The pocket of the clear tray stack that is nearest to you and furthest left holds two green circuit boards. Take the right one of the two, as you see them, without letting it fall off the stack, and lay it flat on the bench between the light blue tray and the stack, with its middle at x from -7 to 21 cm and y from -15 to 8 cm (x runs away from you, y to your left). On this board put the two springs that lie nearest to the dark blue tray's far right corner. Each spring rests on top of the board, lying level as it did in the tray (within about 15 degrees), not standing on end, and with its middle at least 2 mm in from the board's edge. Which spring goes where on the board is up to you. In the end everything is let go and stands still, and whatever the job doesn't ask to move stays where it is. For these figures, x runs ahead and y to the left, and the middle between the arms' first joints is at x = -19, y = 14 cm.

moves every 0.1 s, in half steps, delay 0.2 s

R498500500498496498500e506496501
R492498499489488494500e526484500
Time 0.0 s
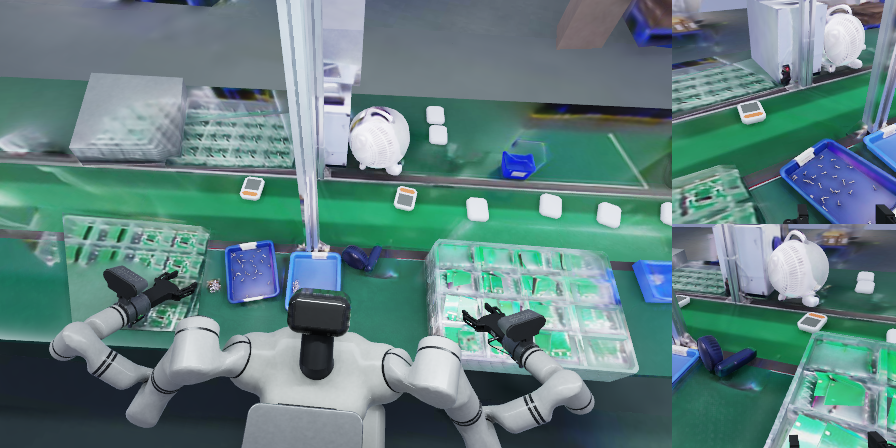C557 R600762353473561575595503532062e583739276 L398759371540559571587500451062e402741293

R485496494478480489500e549466503
R484496484469472480500e568448506
R490498471460468474500e578432511
R501500455453470469500e581416516
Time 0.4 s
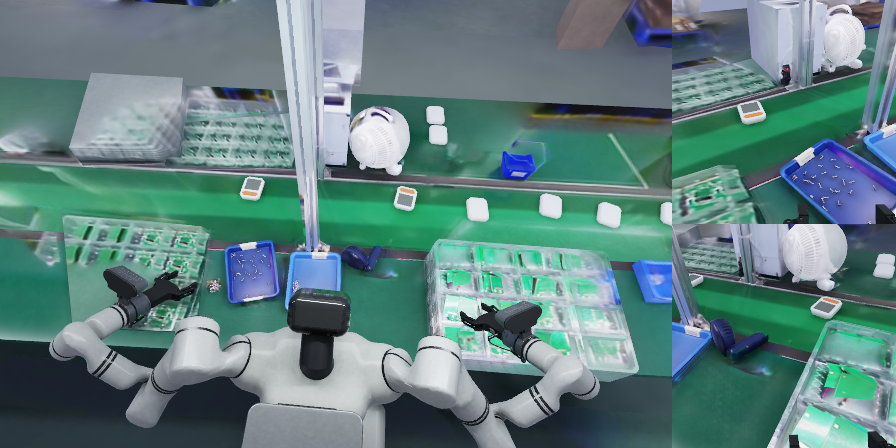C557 R597762352469573561590502543062e590732277 L398759371540559571587500451062e402741293

R517498441448474465500e576404519
R532494432448478463500e566398523
R546486430452484461500e552402523
R549480434460488463500e537414521
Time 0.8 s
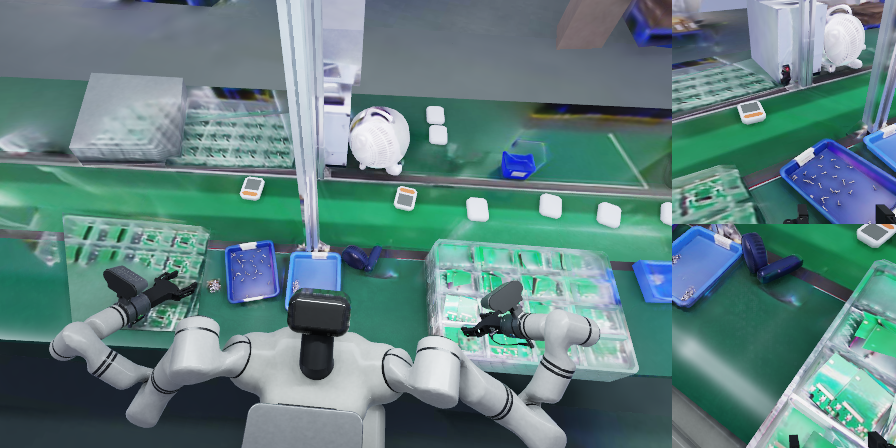C557 R599763340480595524581503558062e604716280 L398759371540559571587500451062e402741293

R543478447469492470500e524432515
R528484468481496483500e514456510
R510492488493498493500e505482503
R502498498
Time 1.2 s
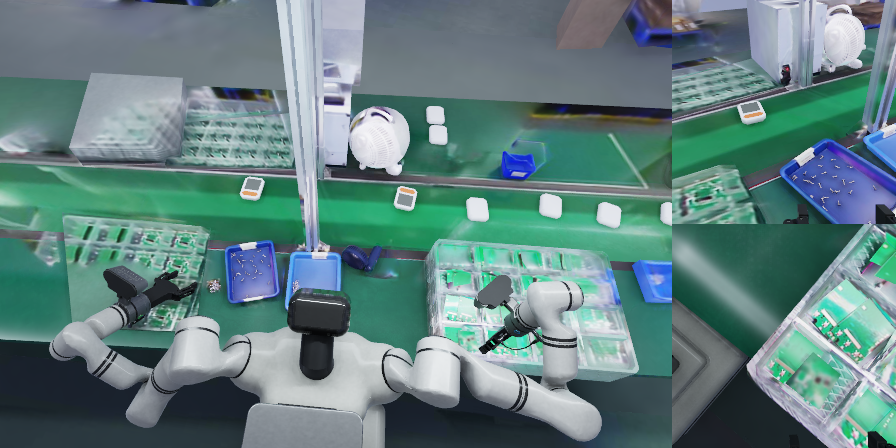C557 R607759329499600501578500562062e611702283 L398759371540559571587500451062e402741293

hold
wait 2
R498502500500502500500e500502500
R496510503500512500500e498510502
R493520505500524502500e497520505
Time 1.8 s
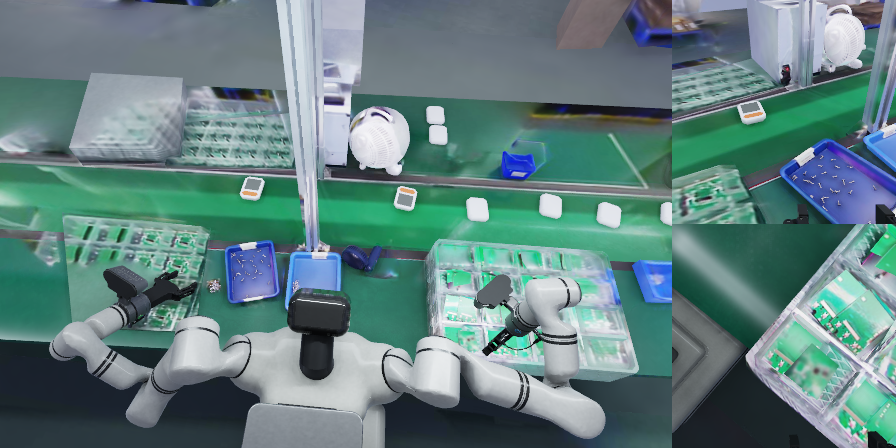C557 R607759329500600500579500562062e611701283 L398759371540559571587500451062e402741293

R489530510500534502500e495528507
R486536512501540504500e493532509
R482538515501544504500e492536511
R478540515499546504500e490538514
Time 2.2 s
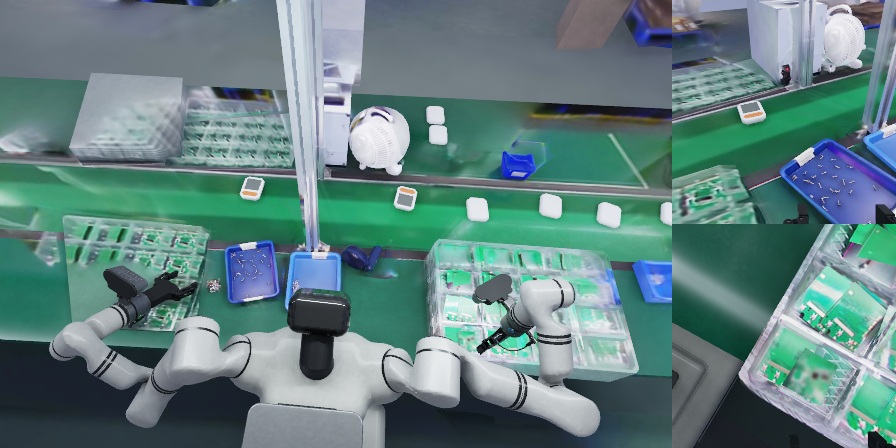C557 R605765330498600500591502541062e610706285 L398759371540559571587500451062e402741293

R476538518501542504500e490538514
R478534517500538502500e490534512
R480530515500534502500e490528512
R484524515500526502500e491522509
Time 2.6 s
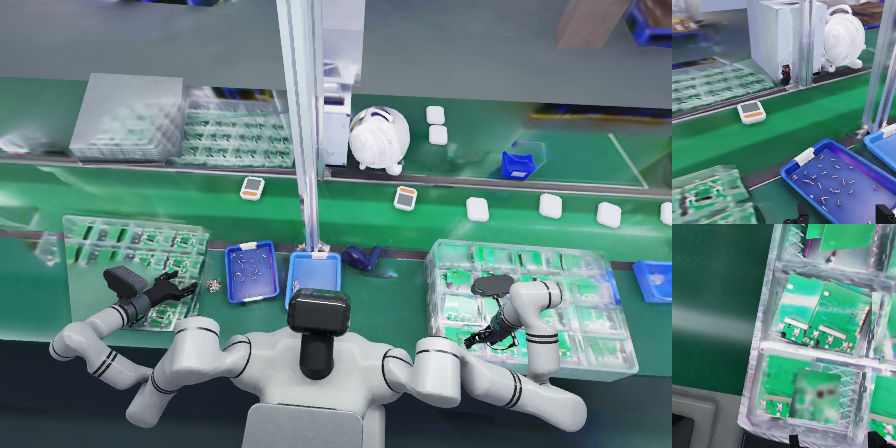C557 R601773333496600499600504509062e608712287 L398759371540559571587500451062e402741293

R489514508500514502500e495514507
R495504505e498506502
hold
hold
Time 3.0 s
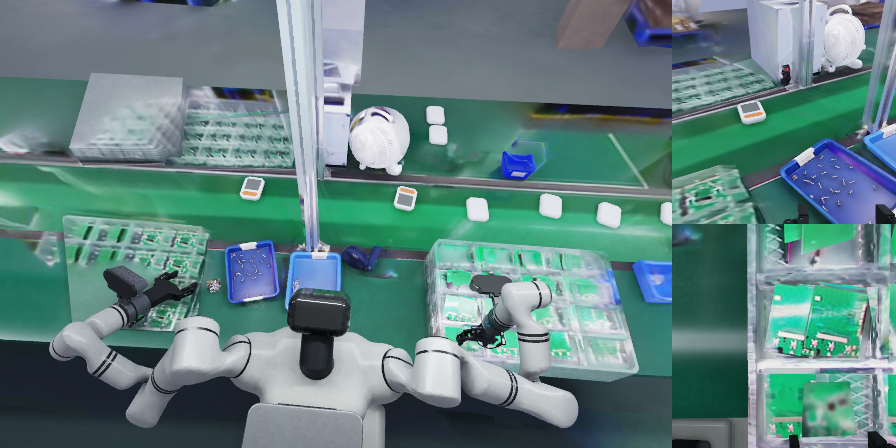C557 R598776334495600500600505497062e607716288 L398759371540559571587500451062e402741293

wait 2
R501504504
R501506506
R501508506e509476493
R501508506e513466490
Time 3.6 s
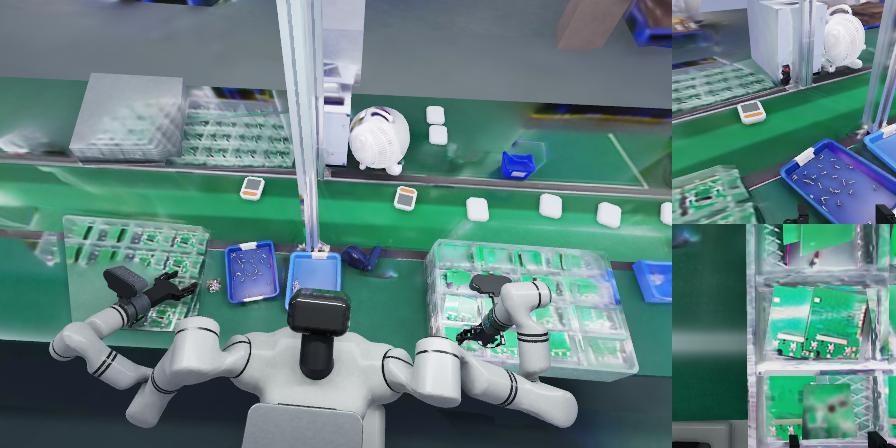C557 R598776335495600500600505497062e607715288 L398759371540559571587500451062e402741293

R504504501
R502506502
R501508504
R501506506e506482499
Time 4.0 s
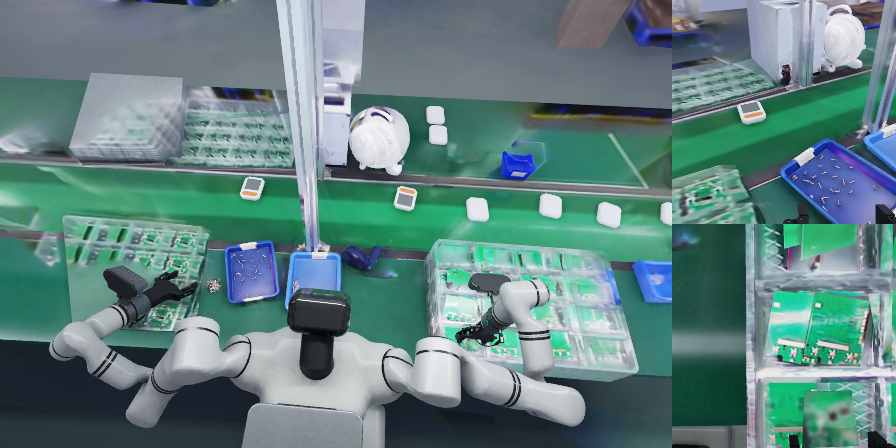C557 R598778336495600500600505497062e609712287 L398759371540559571587500451062e402741293

R501506506e508480497
R504506501
R502508502
R503506504
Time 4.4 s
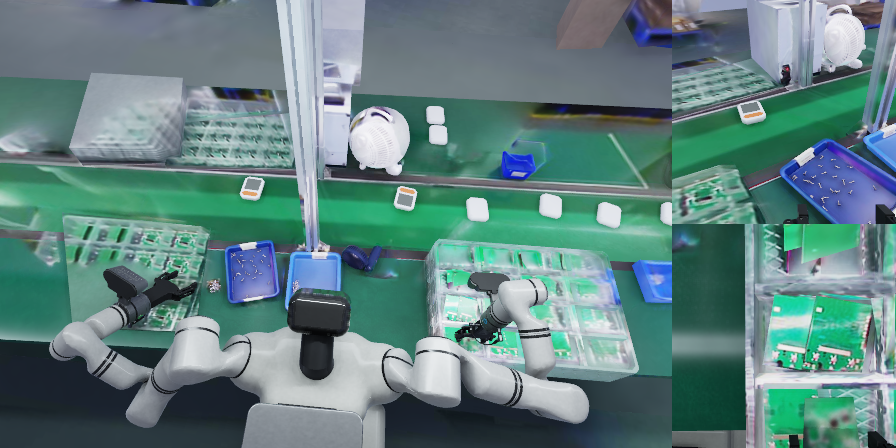C557 R598779337495600501600505497062e609710287 L398759371540559571587500451062e402741293

R501506504
R501508504
R501510506
R501508506
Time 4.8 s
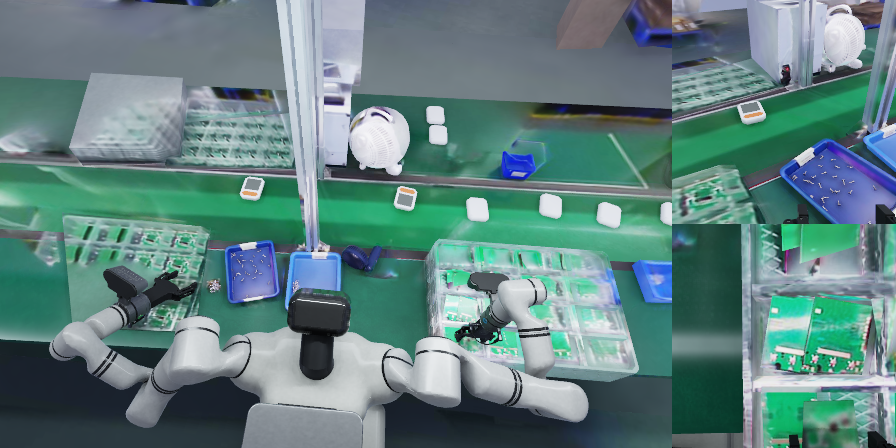C557 R599780338495600500600505497062e609711288 L398759371540559571587500451062e402741293

R501508504
R501508504
R501508504
R500508502
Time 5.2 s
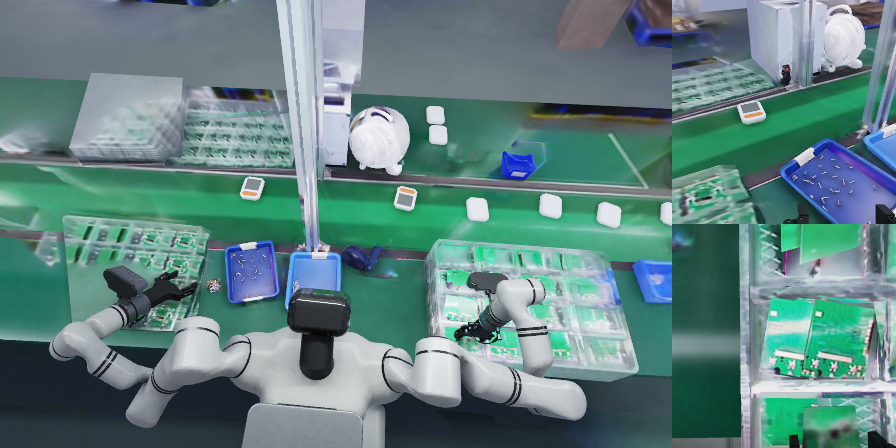C557 R599782339495600500600505497062e609712289 L398759371540559571587500451062e402741293

R500508502
R500510500
R500510502
R500508500
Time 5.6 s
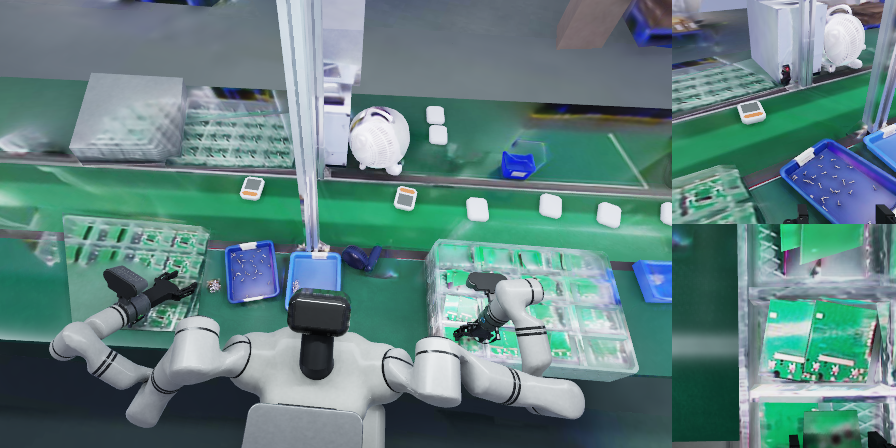C557 R599783340495600501600505497062e608712289 L398759371540559571587500451062e402741293

R500508500
R500508500
R500508498
R502506498
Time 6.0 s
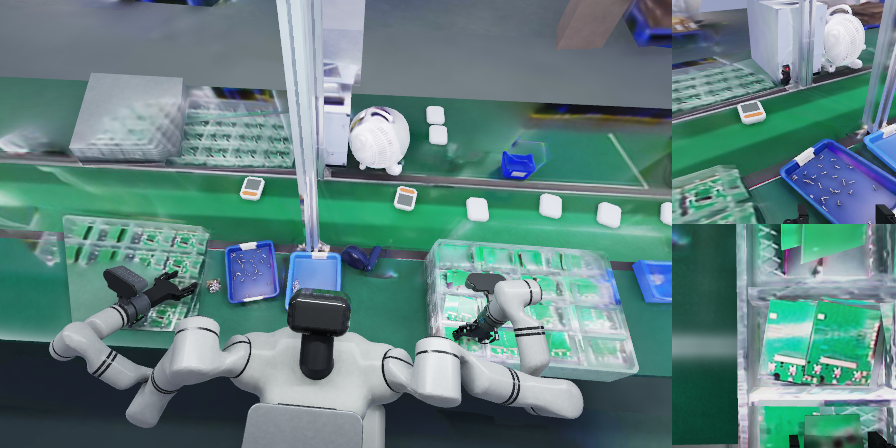C557 R599785340495600501600505497062e608713289 L398759371540559571587500451062e402741293

R502508498
R502508498
R499508496
R501508496
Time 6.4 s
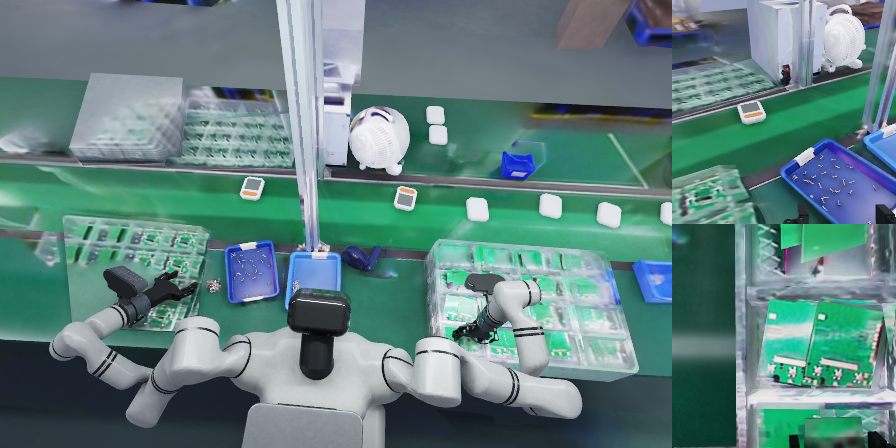C557 R599786340495600501600505497062e608714289 L398759371540559571587500451062e402741293

R500500500
hold
R500498498
hold
hold
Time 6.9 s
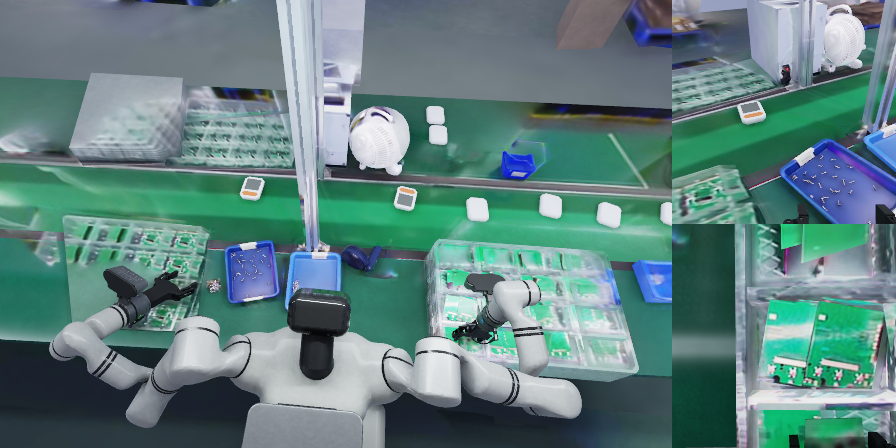C557 R599786340495600500600505497062e608714289 L398759371540559571587500451062e402741293

R500500498
R500504498
R500508498
R500510500
R500508500500500500493
R500502500500500500493
R498494498500500500485
R496494499500498502488
R500498500500498500492
R502500498500502500492
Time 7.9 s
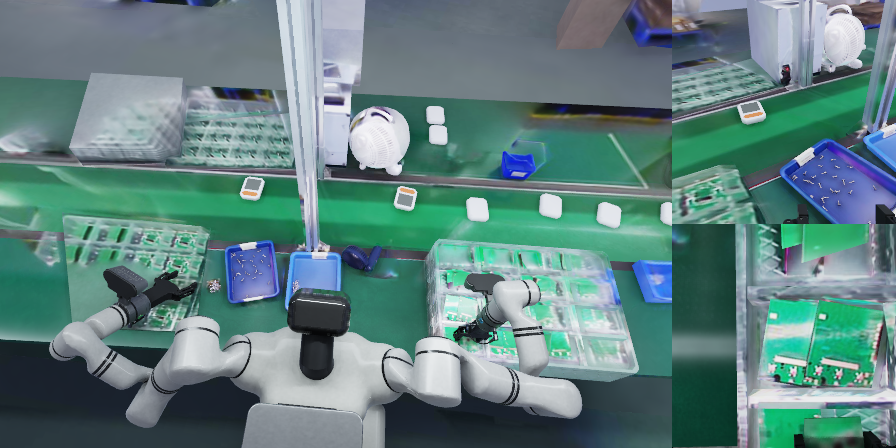C557 R599785340495600501600505498053e608714289 L398759371540559571587500451062e402741293

R502500498500502500492
R500504498
R500508500
R500508500
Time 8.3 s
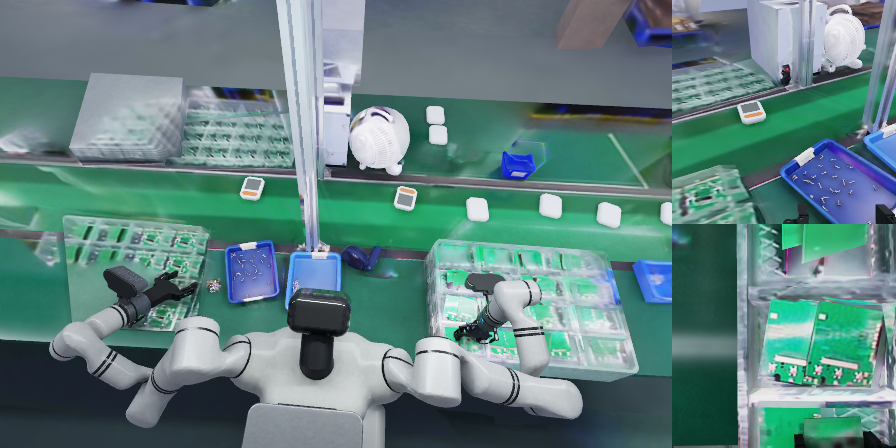C557 R599785340495600501600505497053e608714289 L398759371540559571587500451062e402741293

R500500500
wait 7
R500486500
R500472500
R471454510500506498490
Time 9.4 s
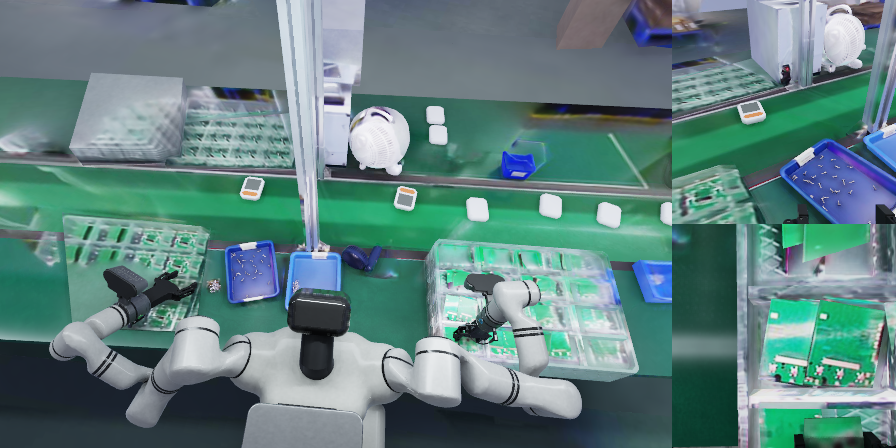C557 R599785340495600501600505497053e608713290 L398759371540559571587500451062e402741293

R444440520499514496490
R433436526499514496490
R435436526499514494490e515446575
R433434526499514494490e514430579
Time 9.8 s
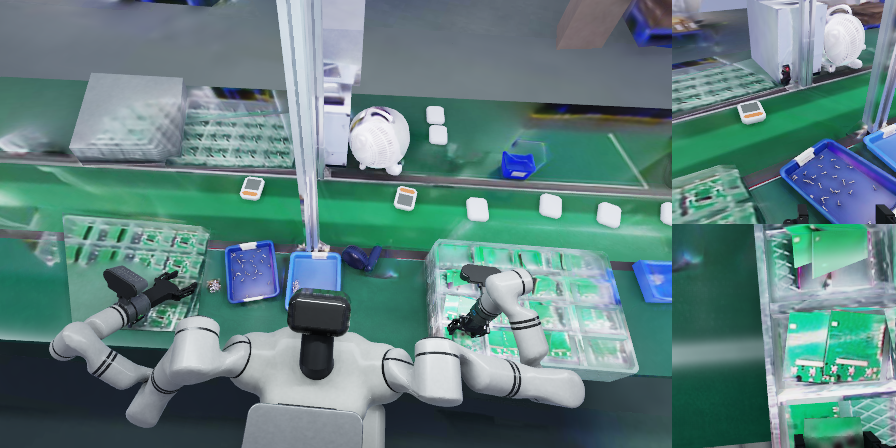C557 R589774342497600500599503485053e610708298 L398759371540559571587500451062e402741293

R437432528501514494490
R464460517
R491488507e500482512
Re502488498
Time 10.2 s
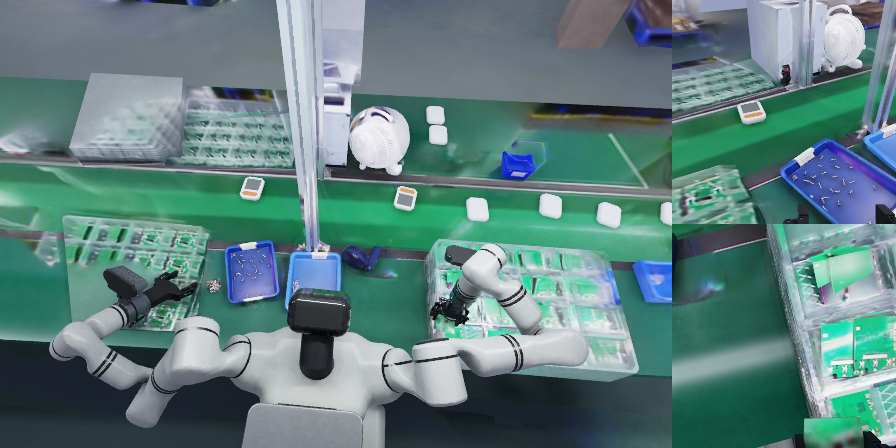C557 R577762347500600500597500475053e611700312 L398759371540559571587500451062e402741293

hold
hold
hold
R491506505500500502490e499504504
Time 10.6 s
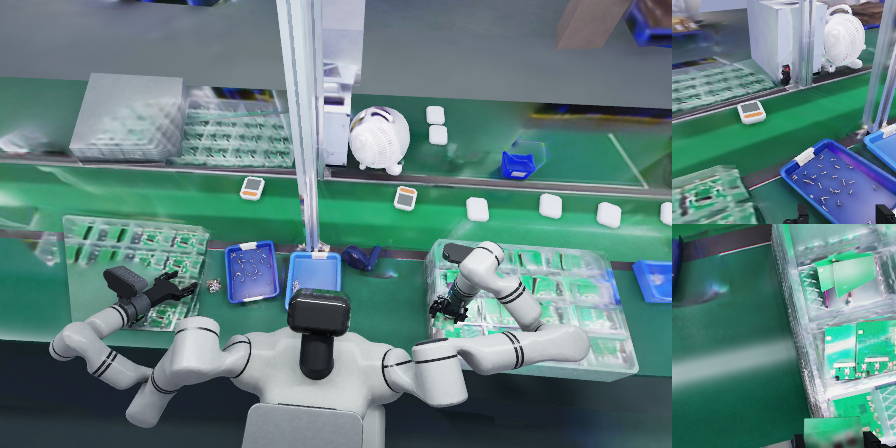C557 R578762347500600500597500475053e611699314 L398759371540559571587500451062e402741293

R473522522499504508490e491520520
R448544544500506512490e479542537
R423564556498506514490e466558556
R400582559498504514490e451568568
R385594558498498510490e434570574
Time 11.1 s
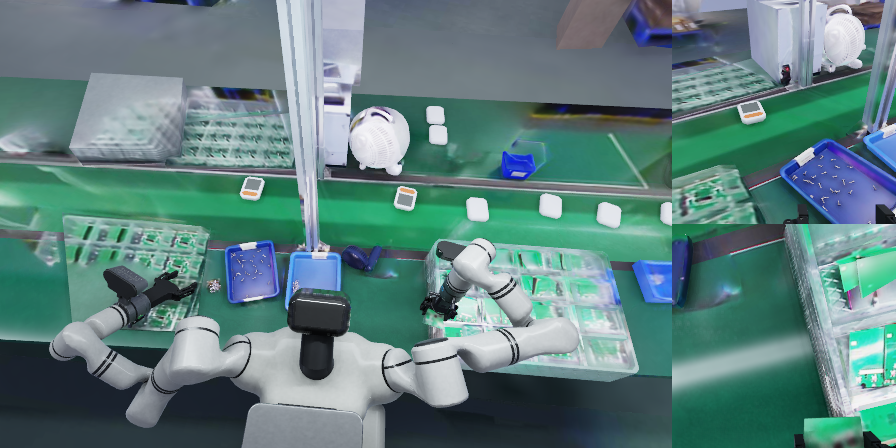C557 R568771353493600498596506471053e606706320 L398759371540559571587500451062e402741293

R376600547497492505490e419568579
R372602535500486498490e406562575
R376598522503480493490e399554566
R389586514505476491490e401542553
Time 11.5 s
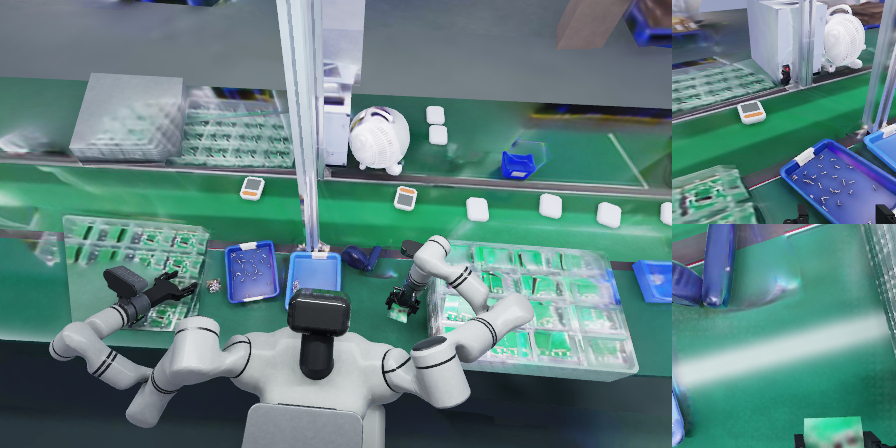C557 R545793363491599495596507474053e592718334 L398759371540559571587500451062e402741293

R406568508509476491490e411532540
R428550505509480493490e429522527
R456528503505486495490e456512515
R482510505504494497490e481504507
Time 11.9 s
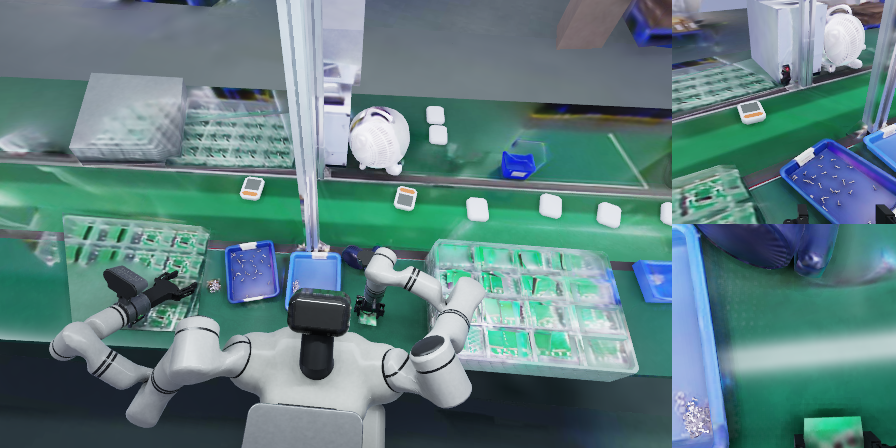C557 R526808364499600498600501490053e576726342 L398759371540559571587500451062e402741293

R497502505
hold
hold
hold
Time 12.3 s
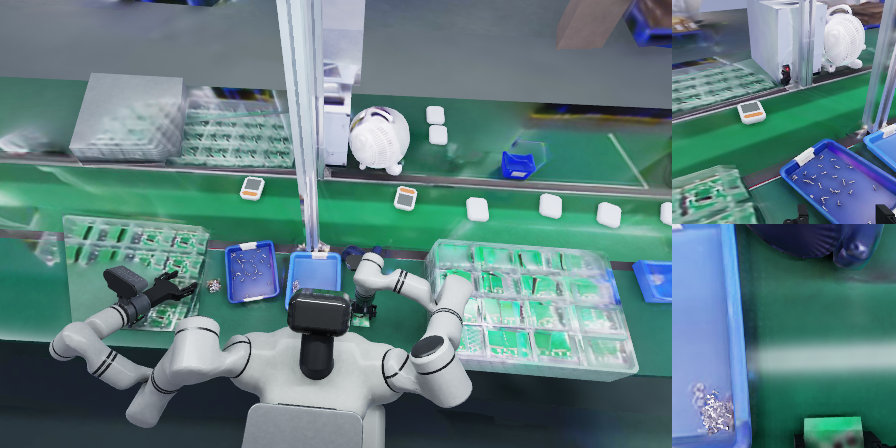C557 R524809364500600500600500493053e572727344 L398759371540559571587500451062e402741293

hold
R500504500
R500508500
R500508500
R500506498
R500504498500500500514
R500502498500500500508
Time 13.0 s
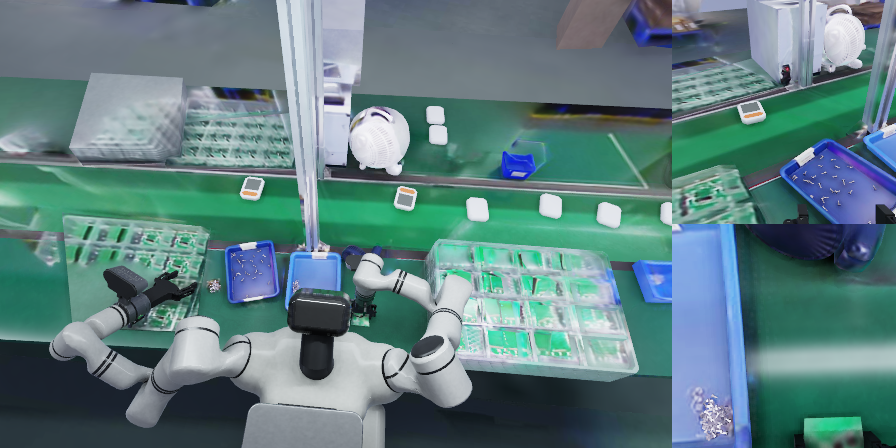C557 R524810365500600500600500493053e572727344 L398759371540559571587500451062e402741293

R502498498500500500505
R500496498
R502484498
R502472498
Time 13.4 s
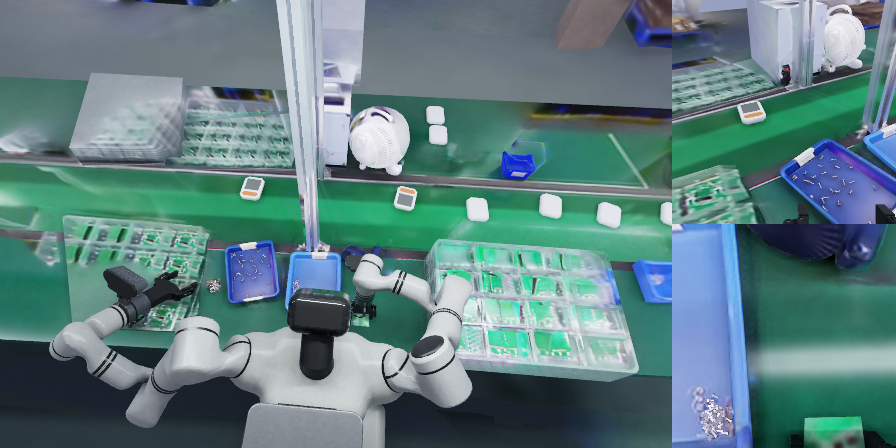C557 R524810365500600501600500493060e573727344 L398759371540559571587500451062e402741293

R533456491502488502500
R568444484504478501500
R592444482506478499500
R590444481506476499500
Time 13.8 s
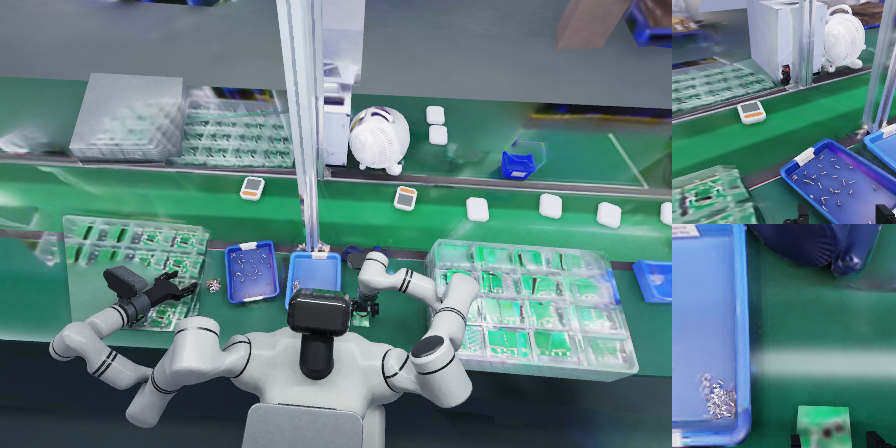C557 R530801363498600502600502502060e580723342 L398759371540559571587500451062e402741293

R590444479506476499500
R590442481506476499500
R588444479506476499500
R588444479506478501500
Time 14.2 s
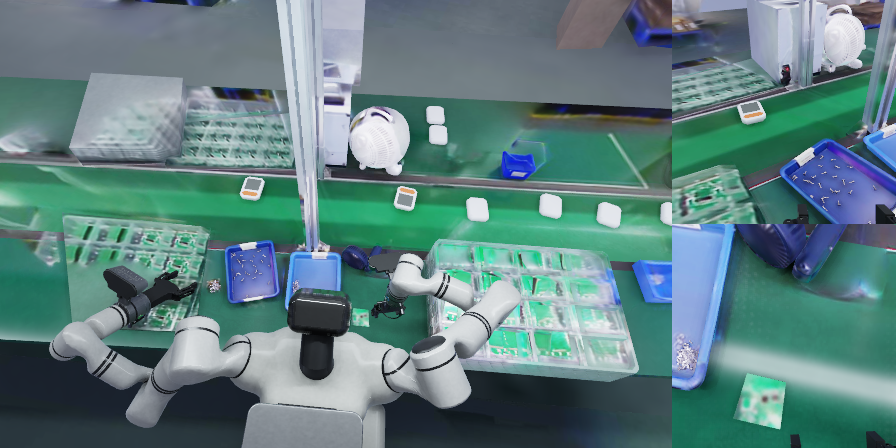C557 R547789359497600507597502523060e597713332 L398759371540559571587500451062e402741293

R590444477506478501500
R590444477506478499500
R587444473504478499500
R587444473504478499500
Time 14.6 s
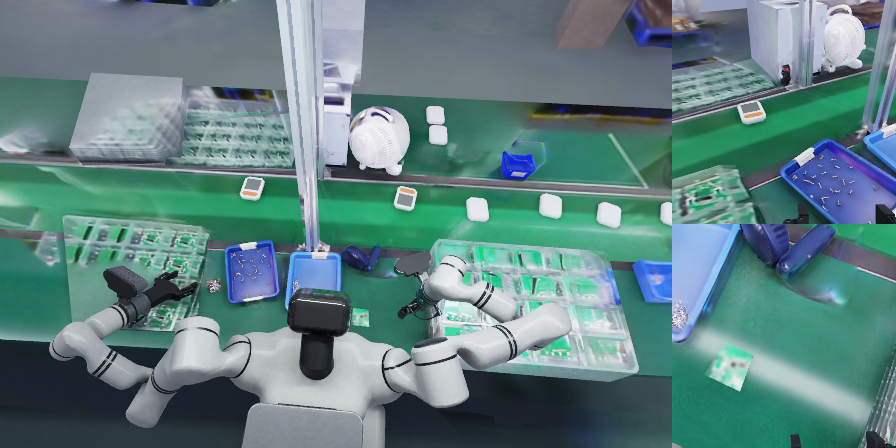C557 R564776356493599512590501543060e610699315 L398759371540559571587500451062e402741293

R556470480500490500500
R518496487
R499500496
hold
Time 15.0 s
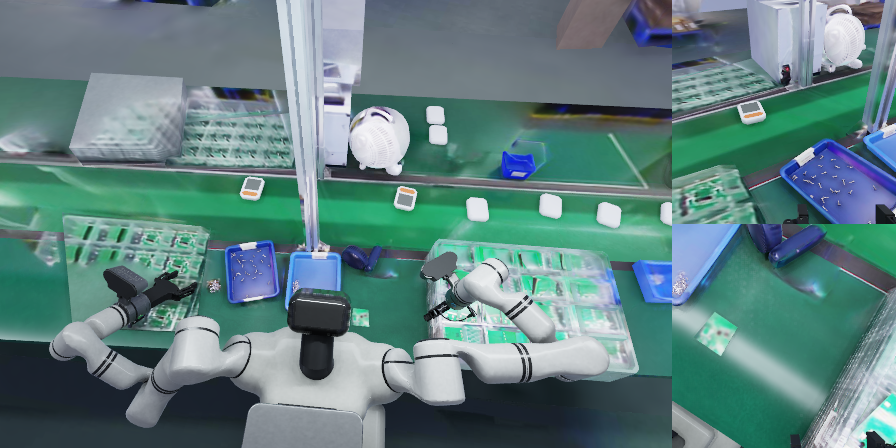C557 R575769353492599513586500551060e614690301 L398759371540559571587500451062e402741293

hold
L507506505498502498500e499500506
L523520519489504492500e498504525
L548536535478508487500e495506549
L570548548470512486500e494506570
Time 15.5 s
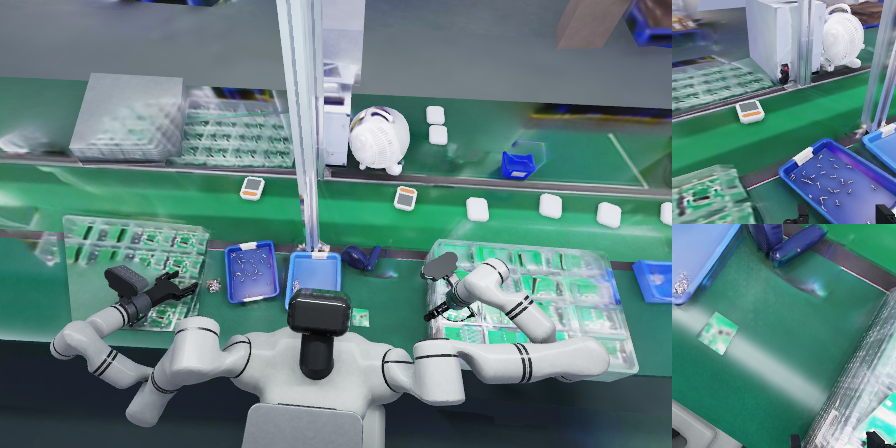C557 R575769353492599513586500551060e614690301 L400761373542560568587495450062e402741297

L585556554462514487500e499502587
L591558555457514496500e503498603
L587554552454512507500e511490612
L578546549456510519500e517482615
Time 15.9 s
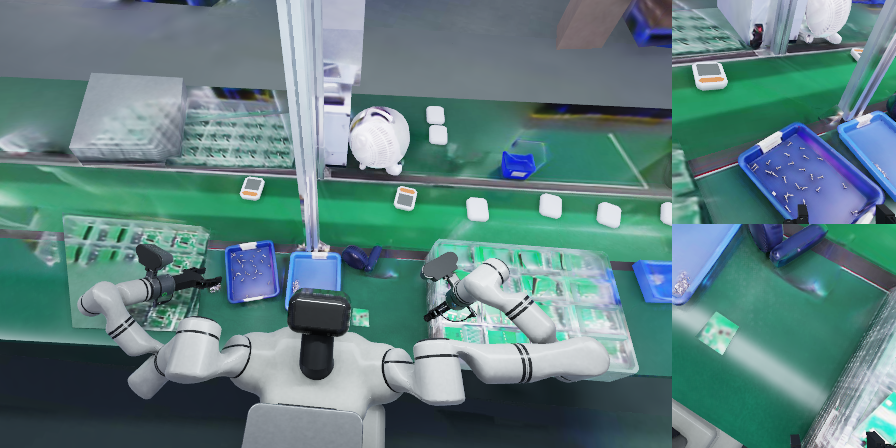C557 R575769353492599513586500551060e614690301 L417773383552573544581473448062e402741313

L562534549462508530500e525472614
L542518550471504539500e532466606
L522504553482498543500e536462596
L508490553490494544500e536462582
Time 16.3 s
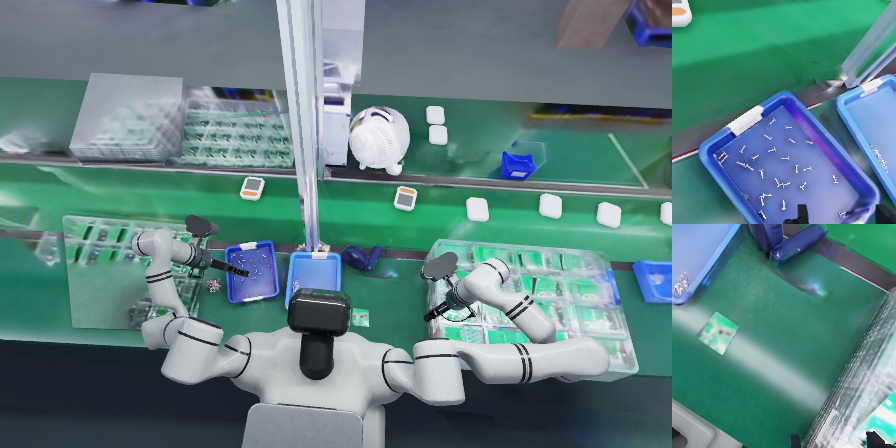C557 R575769353492599513586500551060e614690301 L430782392537591518585474454062e406737335

L501480550498494539500e534464566
L498476543504496530500e527470547
L498484527503496518500e516482526
L498492512501498508500e506492511
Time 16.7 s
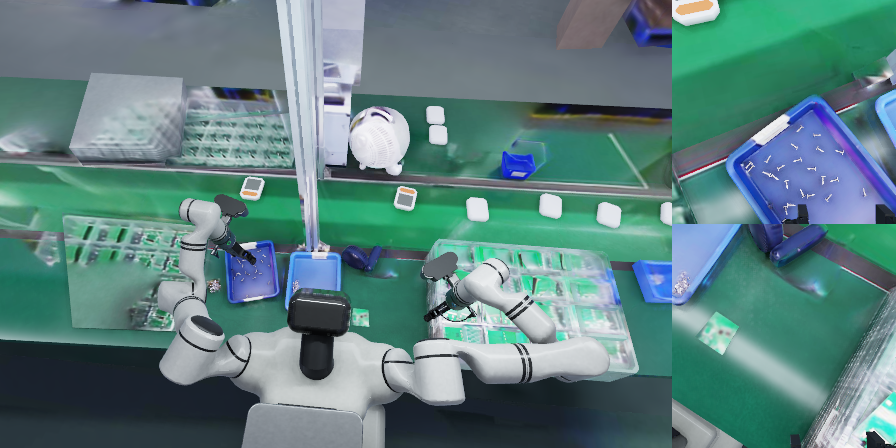C557 R575769353492599513586500551060e614690301 L431780401510598515591497458062e413730348

L499496504
hold
hold
hold
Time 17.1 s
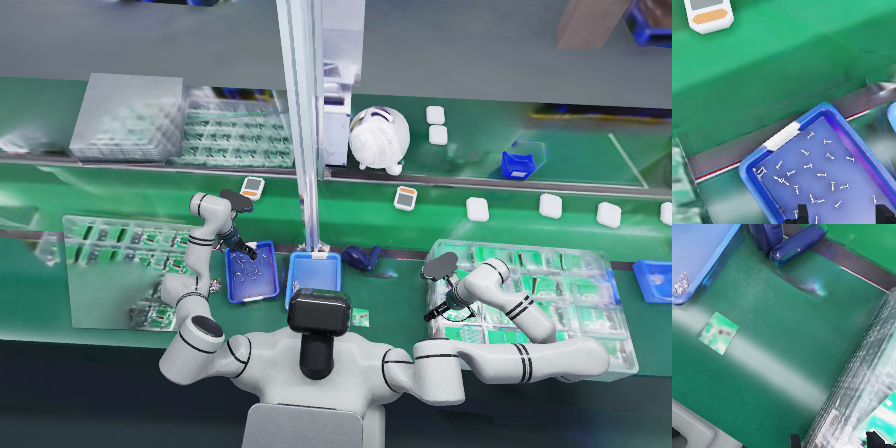C557 R575769353492599513586500551060e614690301 L431779403507599516591500459062e414729351

L500502502500498500500e500500500
L505510507500488498500e504500501
L513522516497478496500e509500505
L521534521495470497500e515500508
L524540525496462499500e520500509
L524546527496458499500e524500509
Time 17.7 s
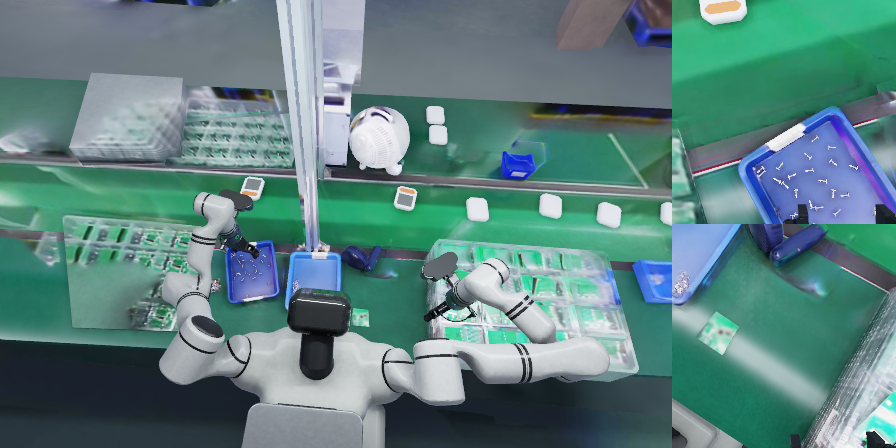C557 R575769353492599513586500551060e614690301 L433783406506599515597498475062e416729352

L522550527498458500500e524500509
L520550523498458502500e524502509
L517548522500458502500e524500509
L513544520502462502500e521500507
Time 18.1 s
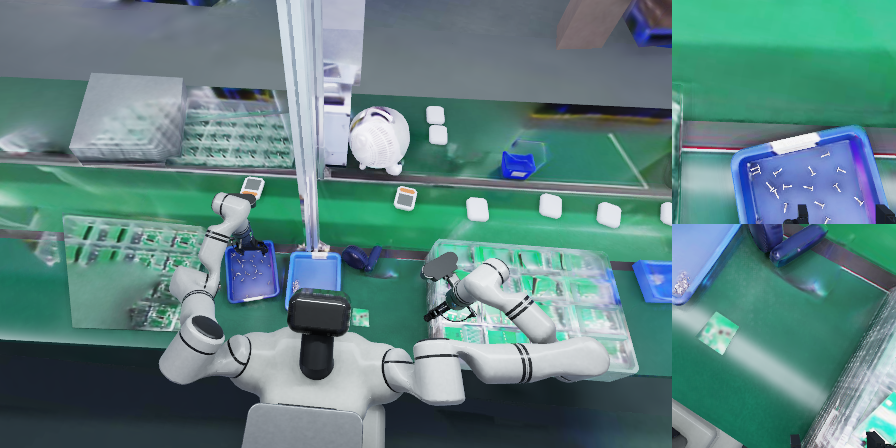C557 R575769353492599513586500551060e614690301 L437793411500599514600498508062e420729353

L508538515502470502500e519500505
L506528511502478502500e515500504
L505516507500488502500e511498504
L503506504e507498503
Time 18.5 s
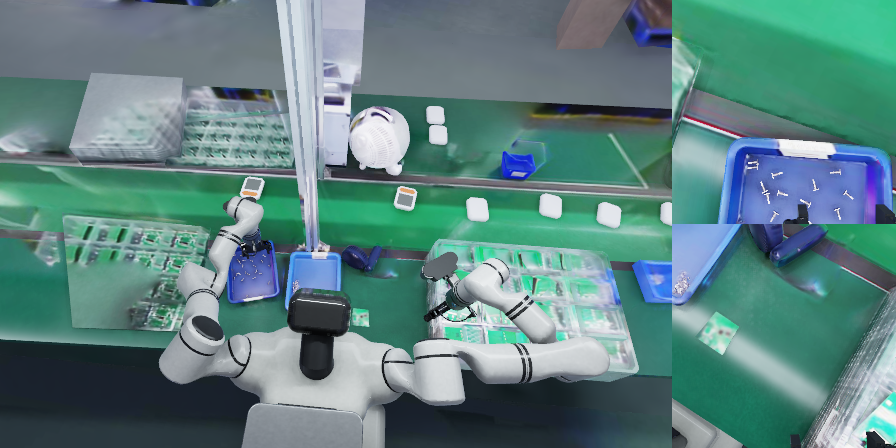C557 R575769353492599513586500551060e614690301 L438801414495599515595500532062e423729355

hold
hold
hold
hold
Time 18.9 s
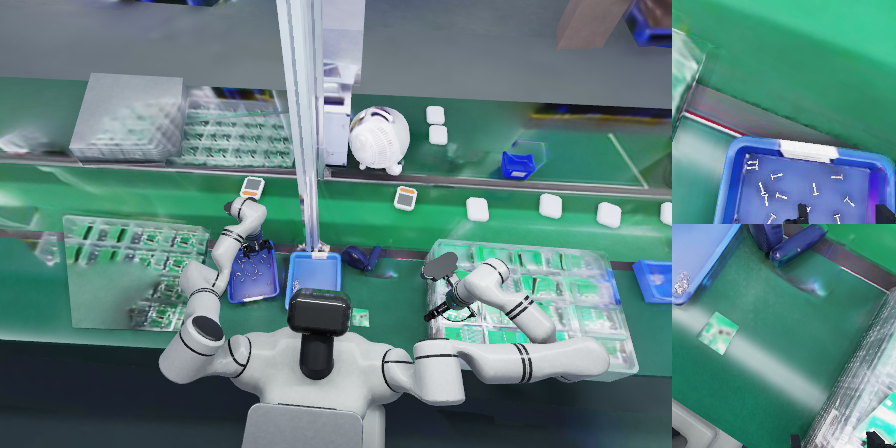C557 R575769353492599513586500551060e614690301 L438802415495599515594500534062e424728355

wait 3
L500502502500500500460
L499504506500500500460
L499504508500500500473
L499502508500500500492
L499500506
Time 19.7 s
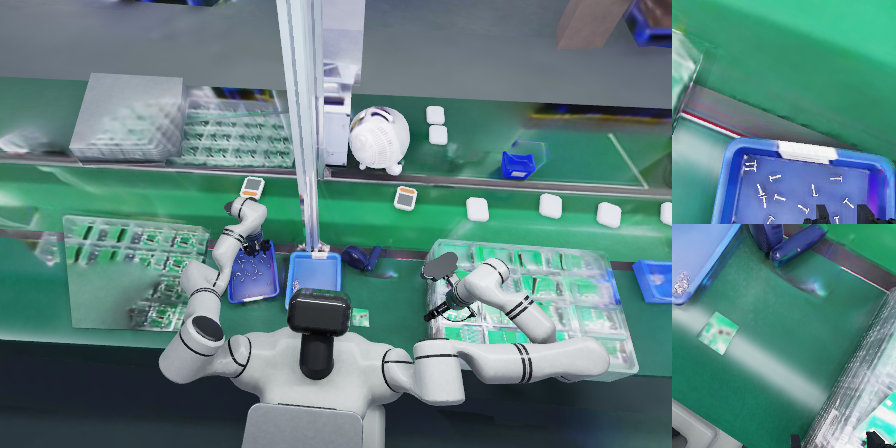C557 R575769353492599513586500551060e614690301 L438802416494599514594500534023e425728356

L497502507
L497502509
L497502509
L498502510
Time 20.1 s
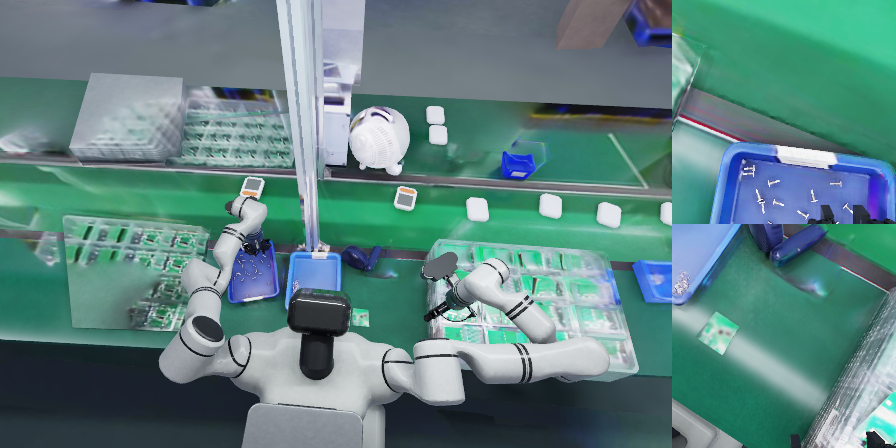C557 R575769353492599513586500551060e614690301 L438803417494599514594501534022e426727356

L497502507
L499500506
L497502509
L497502509
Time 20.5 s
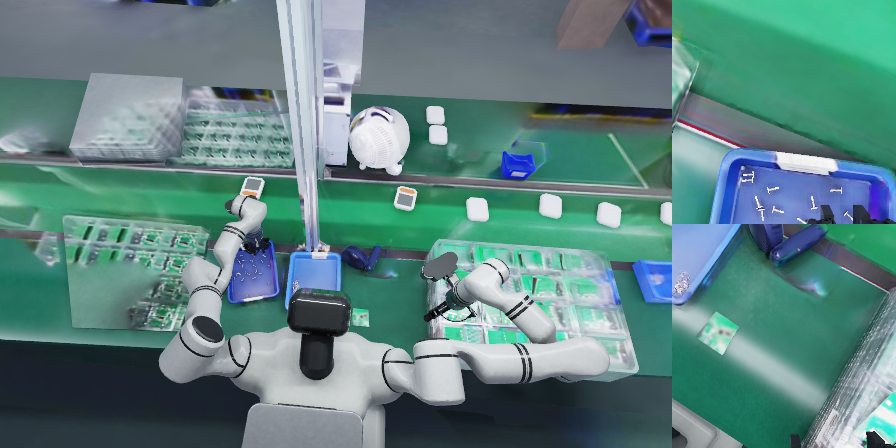C557 R575769353492599513586500551060e614690301 L438804418494599514594501534022e426726357

L497502509
L499500506
L499500506
L499504508
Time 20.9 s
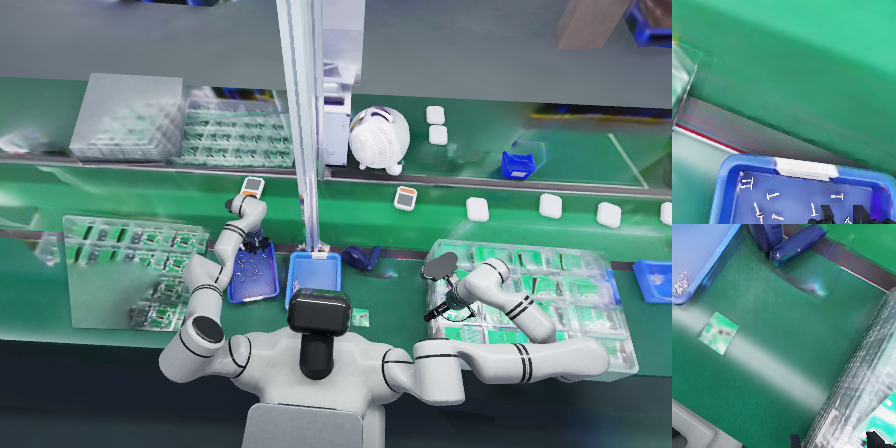C557 R575769353492599513586500551060e614690301 L437804419494599514594501534022e427725358

L497504509
L497502509
L499502506
L499504506
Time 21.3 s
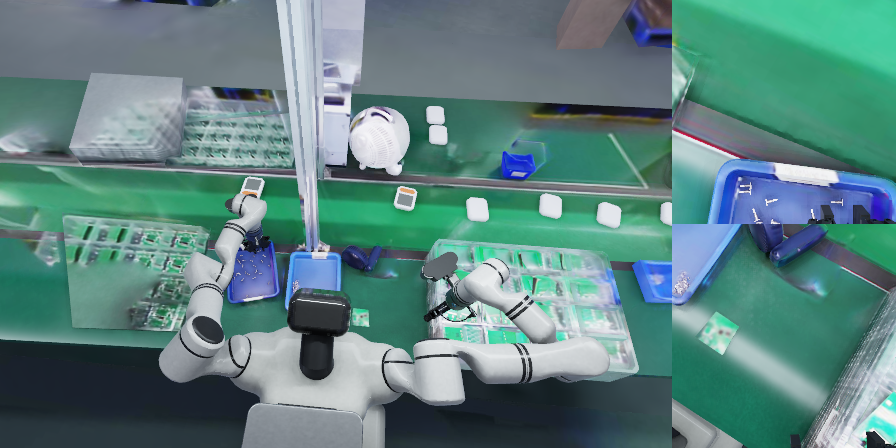C557 R575769353492599513586500551060e614690301 L437805421494599514594501534022e428724359

L499504506
L499506506
L499506506
L501502504
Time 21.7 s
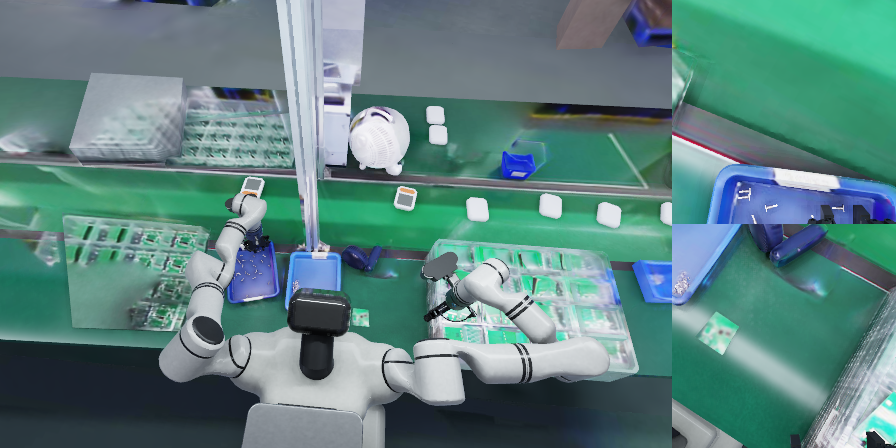C557 R575769353492599513586500551060e614690301 L437807422494599514594501534022e428723359

L500504502
L500506502
L500510500
L502510502
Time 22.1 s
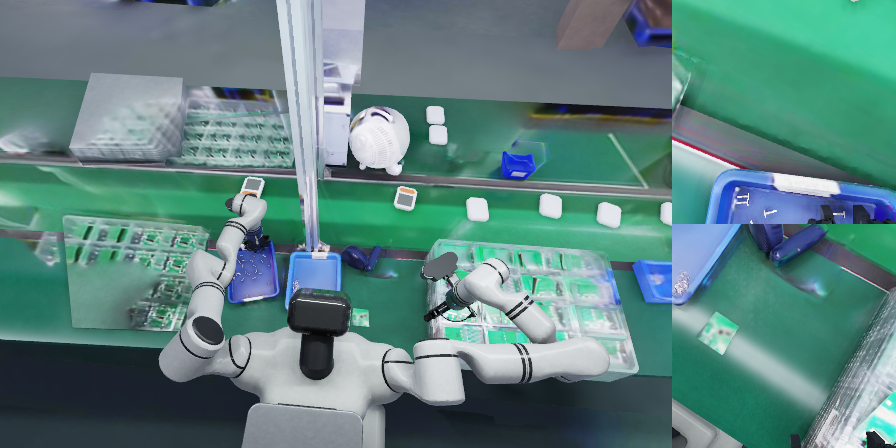C557 R575769353492599513586500551060e614690301 L436808422494599514594501534022e429723360

L502506500
L502502500
L500504500
L500506500
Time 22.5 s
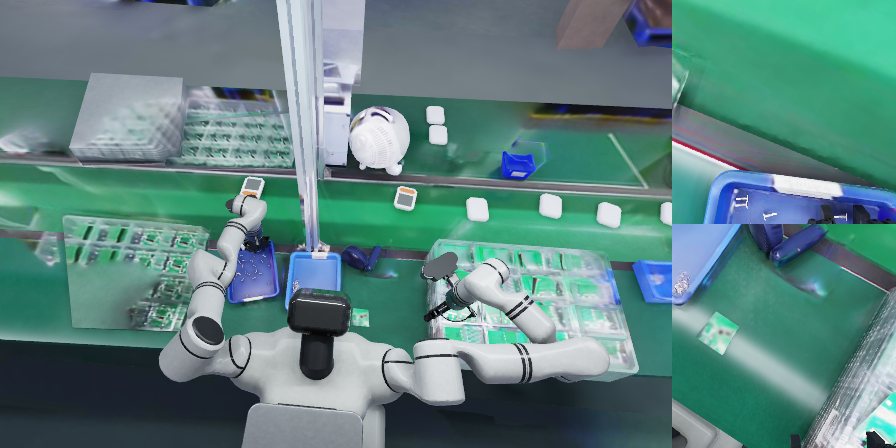C557 R575769353492599513586500551060e614690301 L436809423494599515594500534022e429723360

L500506500
L502506500
L502506500
L500506498
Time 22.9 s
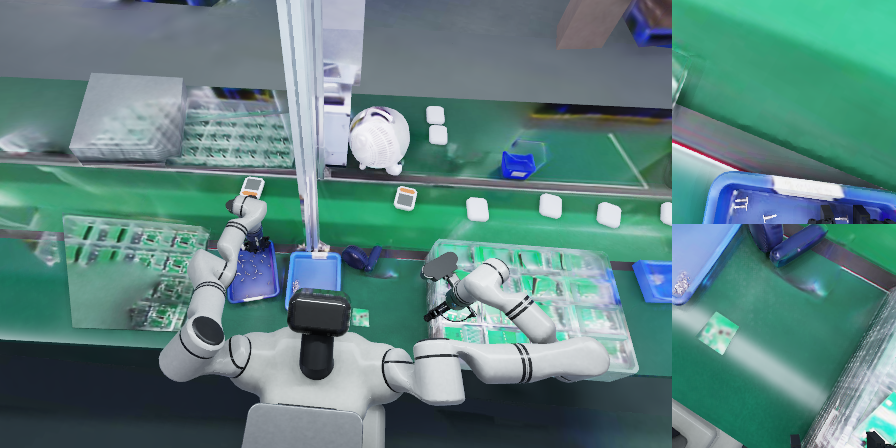C557 R575769353492599513586500551060e614690301 L436810423494599515594500534022e430723360

L500506500
L500500500
hold
hold
